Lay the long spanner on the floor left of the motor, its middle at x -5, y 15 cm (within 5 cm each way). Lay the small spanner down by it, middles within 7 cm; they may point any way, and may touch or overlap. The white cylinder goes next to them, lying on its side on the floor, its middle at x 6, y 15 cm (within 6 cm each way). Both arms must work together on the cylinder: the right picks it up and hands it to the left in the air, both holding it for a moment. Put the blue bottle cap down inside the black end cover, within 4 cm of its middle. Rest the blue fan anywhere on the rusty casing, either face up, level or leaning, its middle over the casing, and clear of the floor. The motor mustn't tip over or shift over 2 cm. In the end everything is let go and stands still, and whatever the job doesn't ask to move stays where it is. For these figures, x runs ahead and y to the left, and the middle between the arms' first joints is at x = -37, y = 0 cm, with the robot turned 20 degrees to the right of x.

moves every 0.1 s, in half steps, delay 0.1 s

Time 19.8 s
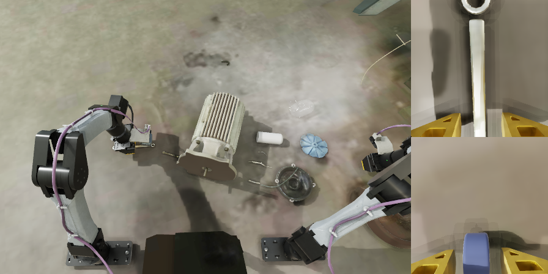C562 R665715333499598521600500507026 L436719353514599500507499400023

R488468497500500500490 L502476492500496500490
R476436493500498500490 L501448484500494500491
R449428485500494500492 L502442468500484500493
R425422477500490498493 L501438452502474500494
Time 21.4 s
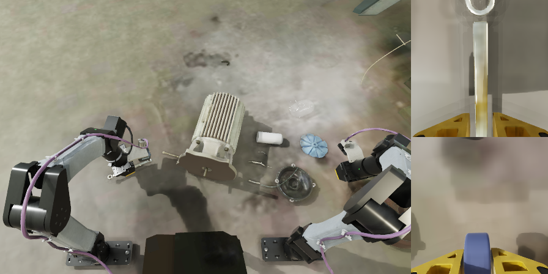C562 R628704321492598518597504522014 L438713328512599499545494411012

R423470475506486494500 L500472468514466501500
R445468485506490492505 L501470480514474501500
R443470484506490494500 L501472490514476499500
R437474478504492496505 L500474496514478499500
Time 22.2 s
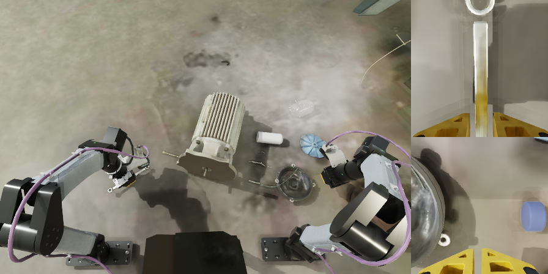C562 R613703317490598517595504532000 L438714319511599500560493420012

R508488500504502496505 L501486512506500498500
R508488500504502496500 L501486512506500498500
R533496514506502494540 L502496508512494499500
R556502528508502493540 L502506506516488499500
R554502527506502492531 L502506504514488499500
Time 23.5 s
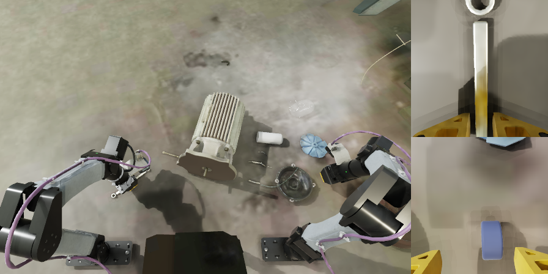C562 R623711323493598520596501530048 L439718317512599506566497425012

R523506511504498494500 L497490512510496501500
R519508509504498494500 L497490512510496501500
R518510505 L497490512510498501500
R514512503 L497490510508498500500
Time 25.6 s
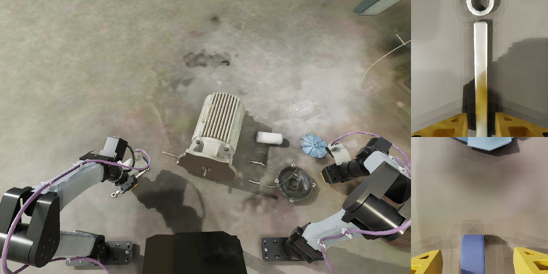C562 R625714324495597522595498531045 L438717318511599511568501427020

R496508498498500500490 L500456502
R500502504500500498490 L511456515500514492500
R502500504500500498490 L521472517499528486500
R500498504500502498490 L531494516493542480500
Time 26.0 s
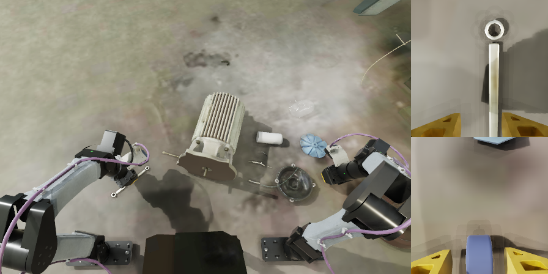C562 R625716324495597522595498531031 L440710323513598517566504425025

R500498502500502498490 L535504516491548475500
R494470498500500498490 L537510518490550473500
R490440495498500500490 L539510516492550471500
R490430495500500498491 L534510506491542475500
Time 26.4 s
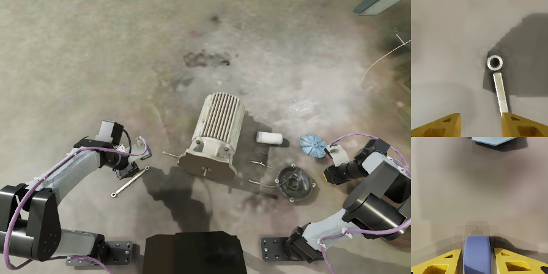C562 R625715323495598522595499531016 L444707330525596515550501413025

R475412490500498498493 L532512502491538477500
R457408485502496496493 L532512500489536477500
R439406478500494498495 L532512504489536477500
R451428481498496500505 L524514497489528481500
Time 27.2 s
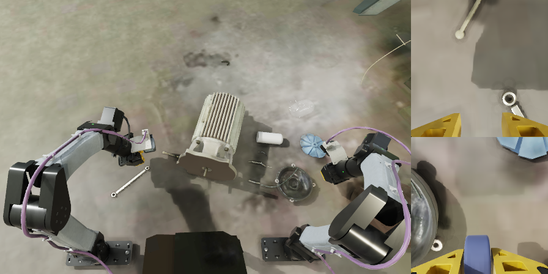C562 R612699320494597522593498536014 L451705339542591508520500402025

R436476462 L525514491487528479500
R430490458494500502500 L526514494485530477500
R421494453494498502500 L528514500485532477500
R434490460496498500500 L532512504486538473500
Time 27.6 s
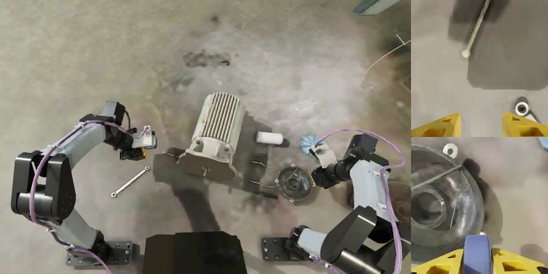C562 R600697314492598520592499540014 L454704344549587503505501400025

R452490467 L534510500486540473500
R468494474 L528512494486534475500
R475494478 L525514486484530475500
R481494481496502498500 L523514479481528477500
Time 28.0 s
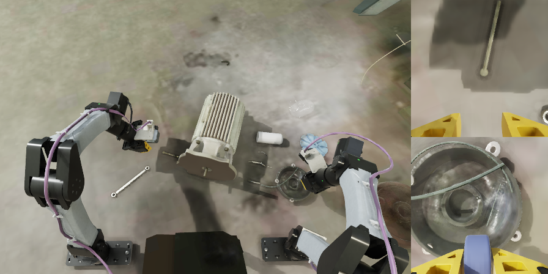C562 R594697312491598520591500541014 L458703349555583496488504401025

R481492483 L521516483481524479500
R483492483 L519516481481522481500
R489492483 L517516479481520483500
R493490486 L517518479479518483500
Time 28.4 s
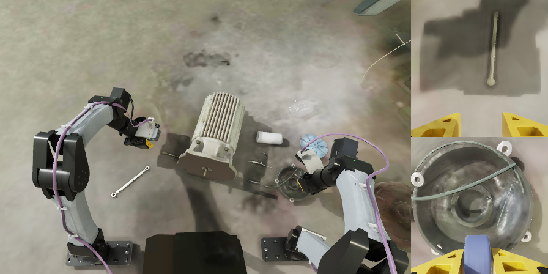C562 R592697311491598519591500541014 L460702351559581491477506403025

R495490488 L517518479479518483500
R495490488 L516520475477514485500
R497490488 L512520471477510487500
R497490488 L510520467477506489500
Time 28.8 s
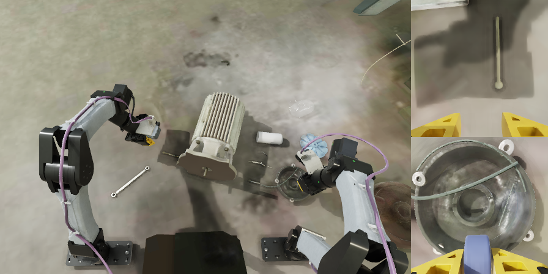C562 R591697311491598519592501540014 L461701353560579488470508405025

R497492490 L510522467477502491500
R496496492 L508524468477500491500
R498500496 L508524470479500491500
L508522474480500493500
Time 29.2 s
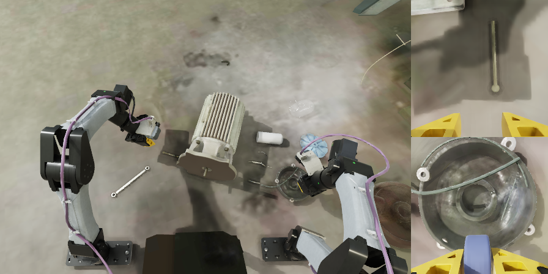C562 R591696309492598518592500540014 L462702351562577484469505405025

L503514480486500495500
L501506486492500498500
L500502492
L498502494
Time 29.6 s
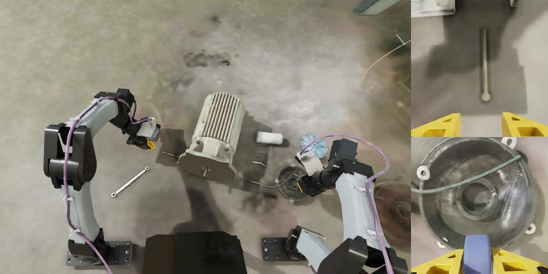C562 R591696309492598518592500540014 L463704349564574480469501405025

L498504496
L498504496
L498502498
hold
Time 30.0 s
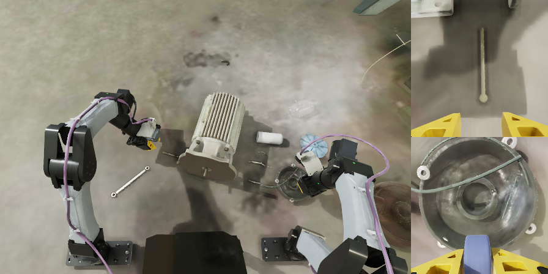C562 R591696309492598518592500540014 L463704349564574479469500405025

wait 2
R495516516 L523514491
R488532527 L547530483
R490532527 L549526489
R496536532 L560520500508498498500
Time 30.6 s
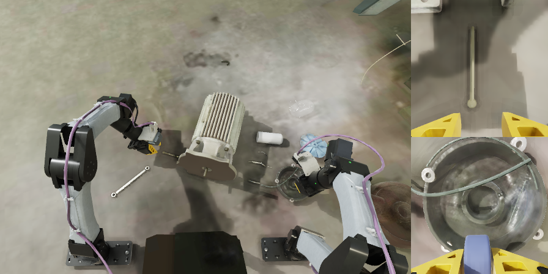C562 R589699309491598517591501542014 L465708345563574475469495405025

R502532534506504498500 L559516512512496497500
R502530530504504498500 L547512513512496497500
R504528526 L543510515512496497500
R505526524 L539508518512496497500
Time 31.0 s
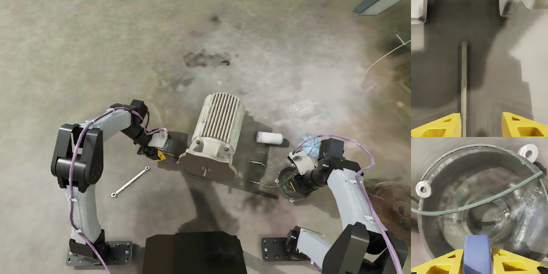C562 R588703312491598516591501541014 L471713342562574474468494405025

R505520520 L531506518512496497500
R503520518 L529506518512498497500
R505518516 L527508516510498497500
R503516512 L523504515510498497500
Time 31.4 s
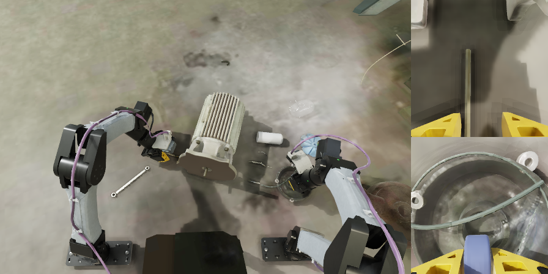C562 R588706313492598517591501541014 L474715342562574476469495405025

R505516510 L521504513508498496500
R505514512 L519506513508498496500
R503516510 L519506513508498496500
R503518510 L519508513506500496500
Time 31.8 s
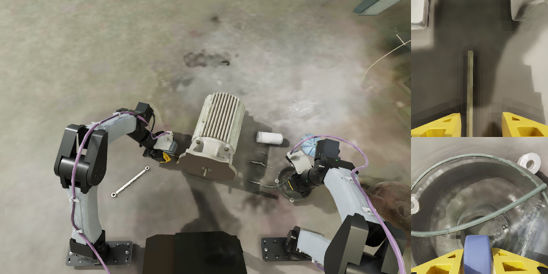C562 R588707314492598518591500540014 L475716342562575477470496405025

R504518508 L519508513506500496500
R505516508 L519510513506500496500
R505516508 L519512513506500496500
R505516510 L519514511506500496500
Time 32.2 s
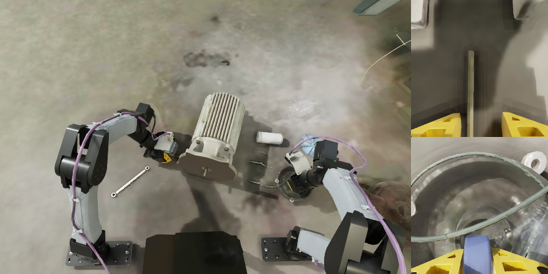C562 R587709314492598518591501540014 L476717342563575477469497405025

R505514508 L519512511506500496500
R505510508 L517510511504500496500
R505508508 L515508509
R505508508 L515508509
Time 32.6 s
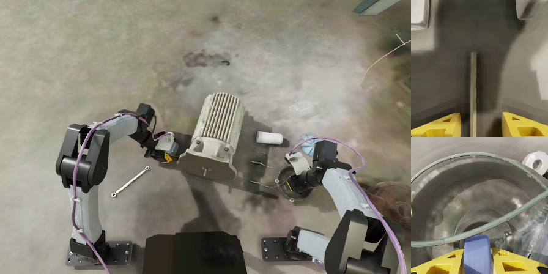C562 R588710314492598518591500540014 L476718342563574478469498405025

R504508508 L513508509
R504506506 L513508509
R504502504 L511508509
L507508508
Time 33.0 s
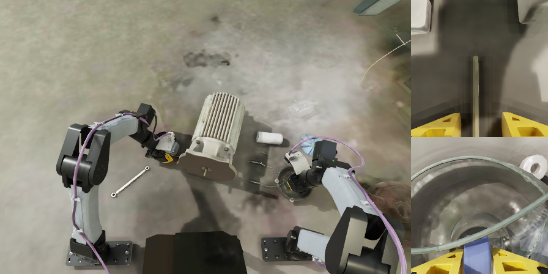C562 R588711315492598518592500540014 L477718343564573478469499405025

L502508506
L498508506
L498508504
L496508504
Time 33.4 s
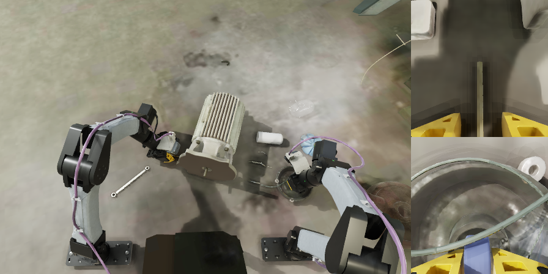C562 R588711315492598518592500540014 L479718343565573478470499405025

L496508504
L496508504
L496508504
L496506504
L496506504
L496506502
L496506502
L496506502
R500500500500500500514 L496504502502500504495
R500500500500500500514 L496502502502500504495
R500478500500500500509 L496502502502500502490
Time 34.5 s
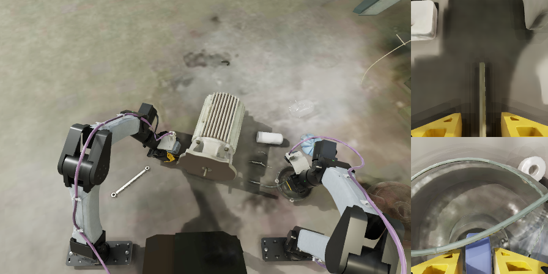C562 R588711315492598518592500540022 L479718343565573479470499405023

R498456500 L494502502502500502490
R519444523 L494502500502500502491
R537436544 L494502500502500504493
R538452540500500498500 L494502500502500504495
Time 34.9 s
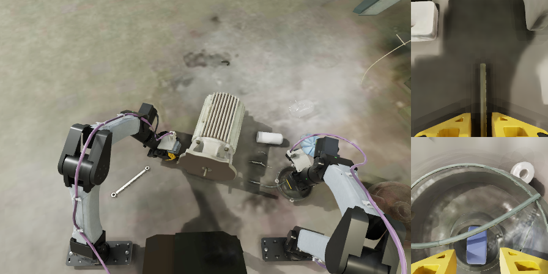C562 R589707317493598518592500540027 L479718343565573479470499405008

R542472539 L484486503502498504495
R542484537492496500500 L474468506502496504495
R555480551492496500500 L463452508502494504500
R542482539 L468452506502494504505
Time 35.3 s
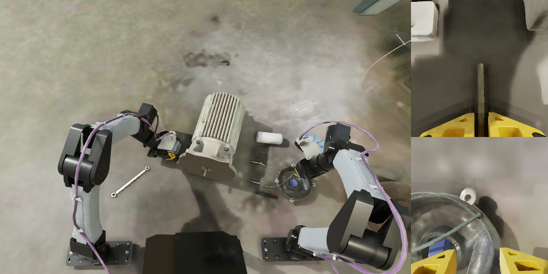C562 R597703326493598518593500538027 L479718343565573479470499405005

R544482541 L458442505502484502500
R546482539494496500500 L454432503502474502500
R559482554494498498500 L448424501504466500500
R544484539 L464424504504472496500
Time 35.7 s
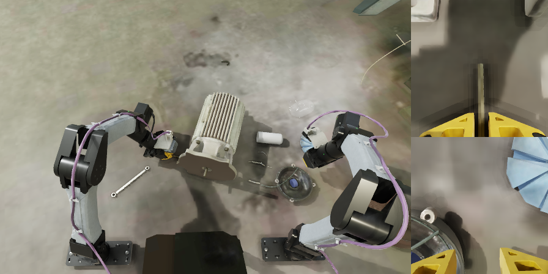C562 R604701334494598517593499537027 L474717343563575481476496403006

R542486535494496500500 L472420504509470491500
R544484537492496500500 L470420502509466489500
R547486543494498500500 L466422494507464488500
R542488533494498500500 L458420497511458487500
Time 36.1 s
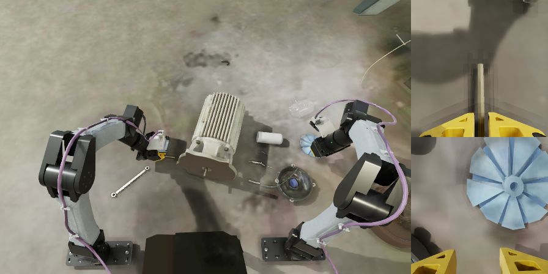C562 R612699343495599516593498537027 L467715342562578490491494401006

R531490520492496502500 L454424495513452487500
R527490516492496502500 L447432485511448487500
R523492513494496502500 L443434486513444487500
R514494503494498502500 L444436491515444489500
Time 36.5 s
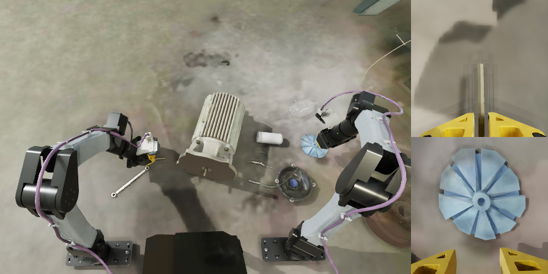C562 R618698349496599515593498537027 L458712337562578504514494401006

R508496495494498502500 L444440491515444489500
R502496492 L444442493517446489500
R502496492 L442444492517446489500
R504496494 L440450490517446489500
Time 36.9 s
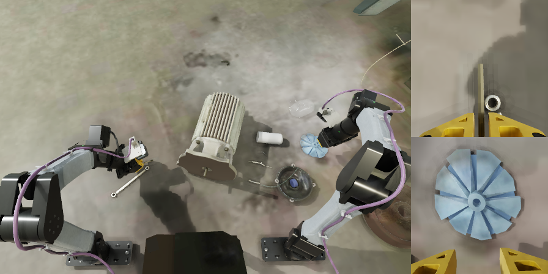C562 R618698350496599514593499537027 L447709332557579524544495411006

R504496496 L441454488517446491500
R504498496 L443472486517456491500
R502500496 L451486489517468491500
L464490496517482491500
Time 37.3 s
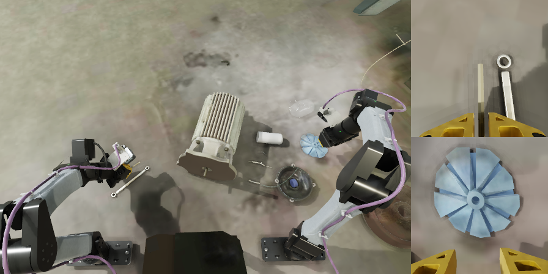C562 R619697349495599513593500537027 L438710328549579536564496423006

L480494505516492493500
L491494511518500493500
L497500512518502493500
L502502508516504493500
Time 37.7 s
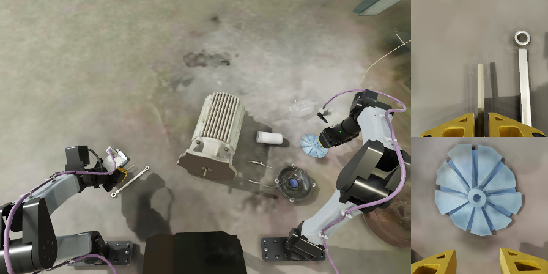C562 R619697349495599512593500538027 L433714326547579540569495428006

L503494510518504493500
L505488514518504493500
L505490510516504493500
L506492506514504493500
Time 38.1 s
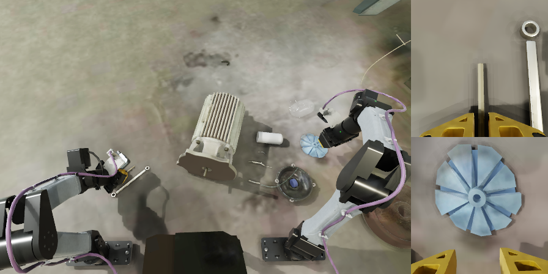C562 R619697349495599512593500538027 L433717327547578541569496428006

L504494504512504493500
L504498502510504495500
L504498496508502495500
L505498490504502496500
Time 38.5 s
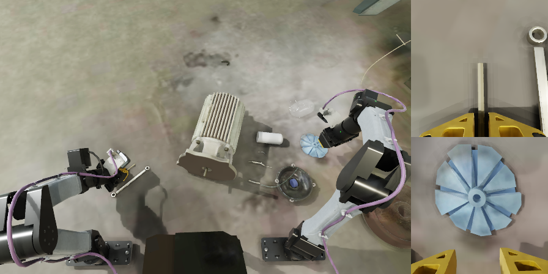C562 R619697349495599512593500538027 L433718329548576544569499427006

L503498486
L503498486
L503498486
L503498486
L503498486
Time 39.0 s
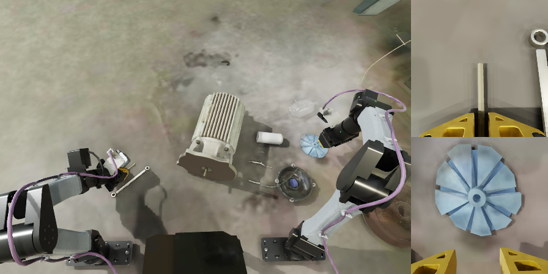C562 R619697349495599512593500538027 L433718329548575545568500427006

L503498486
L503498486
L503498486
L503498486
L503498486
L503498486
R495524510502500500513 L503498486500502496514
R493550520502500500513 L503498486500502496514
R489566523500500500507 L505476486500502496510
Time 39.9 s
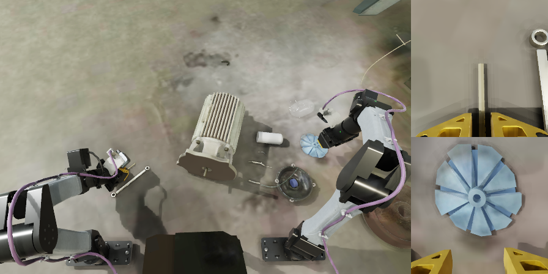C562 R619698349495599512593500538036 L433718329548575546569500427014

R485576521 L505452486
R483562515 L513424489493498488500
R481548513 L516398501491496481500
R483534511 L515398513493494480500
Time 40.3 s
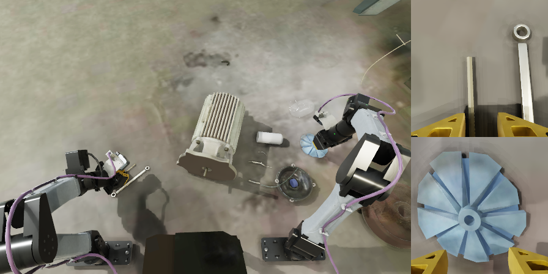C562 R619708352495599512593501537039 L433713326549577541569495428019

R486528507 L525390516490492471500
R484528503 L536388506486490465500
R482530499 L542376505484490461500
R480526497 L536394506492492469500
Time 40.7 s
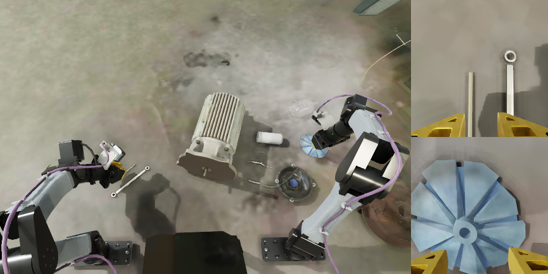C562 R620710353496599513593499537039 L435702327553576538572482433019

R480524497 L540392504492494467500
R482522497 L546388501488492465500
R482524497 L550372505486492461500
R482522495 L542388507494494468500
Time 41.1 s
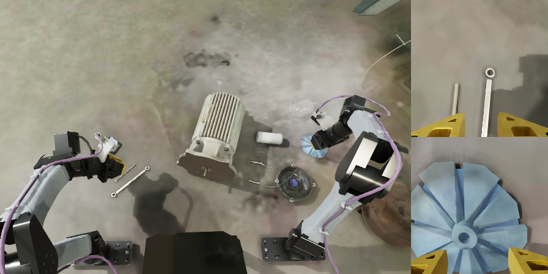C562 R619711354496599514593499537039 L438692328559573534573469439019

R480524495 L544386503494494468500
R480522495 L546382497490492465500
R480524495 L550364499488492461500
R480522495 L542382503496494468500
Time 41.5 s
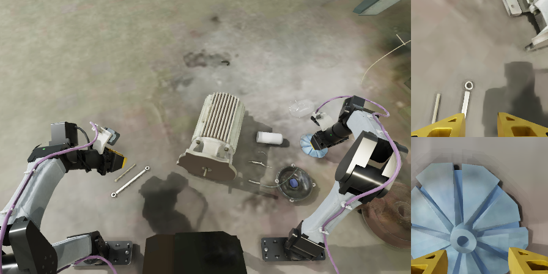C562 R619712354496599514593499537039 L442682329565570531572457446019

R480522495 L542382497494494466500
R480522495 L547382491488492465500
R480524493 L550362495488492461500
R480522493 L542382497494494468500
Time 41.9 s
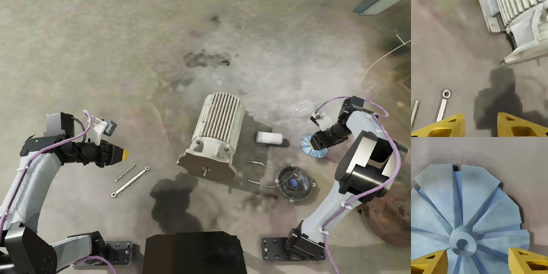C562 R619712354496599514593499537039 L445670330570565530570446454019

R480522493 L543386493492494465500
R482522495 L545384489486494463500
R482524495 L549366491486492461500
R482522495 L540386494492494467500
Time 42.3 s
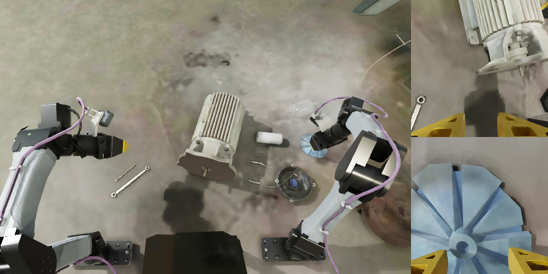C562 R619713354496599514593499537039 L449661330574560529567437461019

R480520493 L539394490490496465500
R480520493 L539400488488496467500
R480520493 L541394490490496467500
R480520493 L539398492492498469500
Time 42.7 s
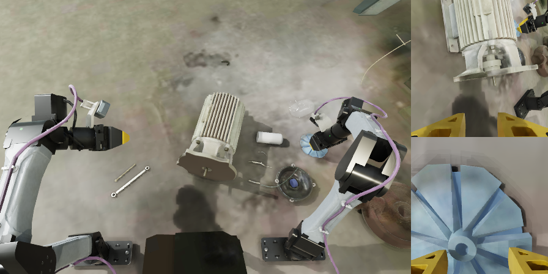C562 R619713354496599514593499537039 L452651331579555529562428469019

R482518493 L529418490496500474500
R482518493 L527426490495500476500
R482518493 L525430488497502478500
R482518493 L527428490499502478500
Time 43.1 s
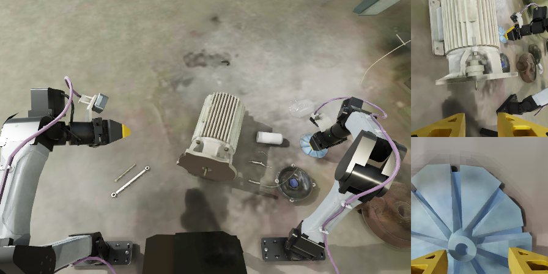C562 R619713354496599514593499536039 L455645331581551529558422476019

R482518493 L525428489503502480500
R482518493 L523434487503504482500
R482518493 L521432489505504482500
R482518493 L523430489507504482500
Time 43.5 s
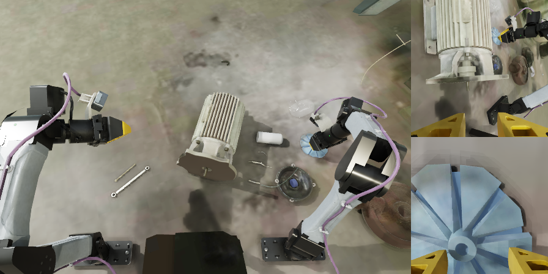C562 R619713354496599514593499536039 L456642331582549529555419480019

R482518493 L523432489505504482500
R482518493 L523436487507506482500
R482518493 L519440489509506485500
R482518493 L519446489509506485500
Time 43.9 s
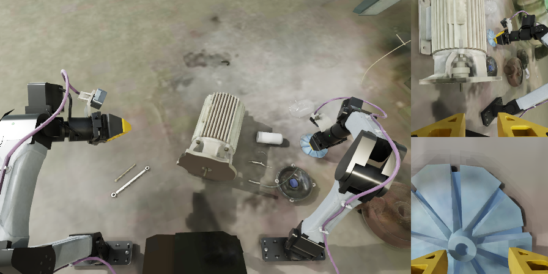C562 R619713354496599514593499536039 L457639331583547529553417483019

R482518493 L517446489511506487500
R482518493 L517448489511508487500
R482518493 L517448489513508489500
R482518493 L515454489513508489500
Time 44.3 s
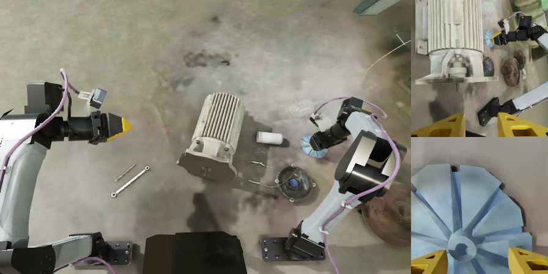C562 R619713354496599514593499536039 L457636331585545529551416482019

R482518493 L511470491506504492500
R482518493 L504482492504502496500
R482518493 L502486494
R480518493 L500490496
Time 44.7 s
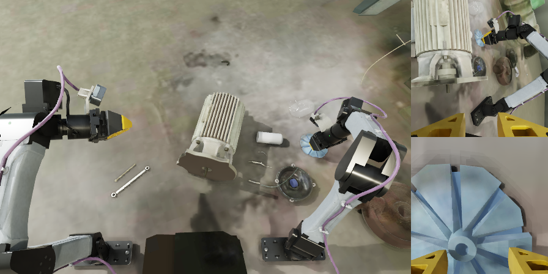C562 R619713354496599514593499536039 L459633331587542528548414479019

R482518493 L500494496
R482518493 L498496496
R482518493
R482518493
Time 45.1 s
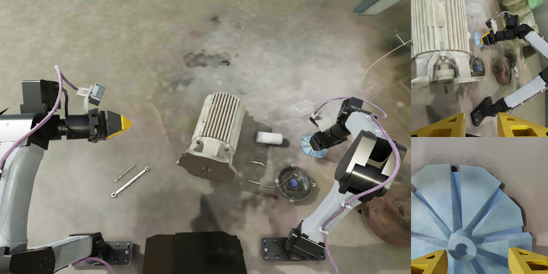C562 R619713354496599514593499536039 L459632330587541528547415478019

R482518493
R482518493
R482512493496496502495
R482506493496496502495
R482506493498498502490
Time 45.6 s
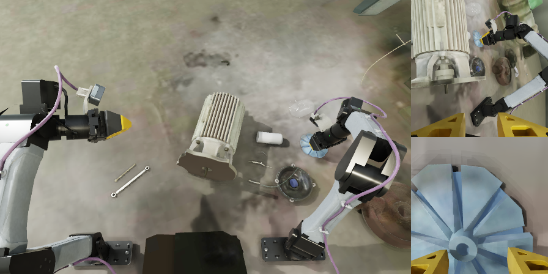C562 R619713354496599513593499537035 L459632330587541528547415478019

R484506495498498502490
R488506495498498502490
R492506498500498500490
R498472494500502500490
